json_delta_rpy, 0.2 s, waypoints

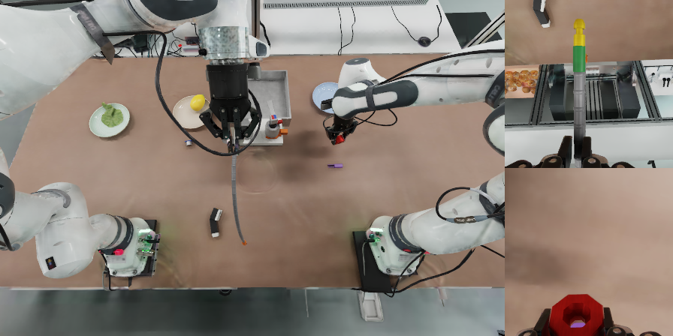R 391 -361 90, -34 -13 -93, 31 -95 2, 43. L 153 62 509, -66 -2 -75, -2 -100 4, 9. Camera -54 20 937, 35 1 -94, -1 -100 -1

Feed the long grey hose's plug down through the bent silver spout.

{"right": {"position": {"x": -19.2, "y": 35.8, "z": 10.1}, "rotation": {"roll": 4.7, "pitch": -9.3, "yaw": -1.3}, "grip": 0.03}, "left": {"position": {"x": 14.6, "y": -11.8, "z": -10.6}, "rotation": {"roll": 2.0, "pitch": -0.6, "yaw": 1.5}, "grip": 0.00}}
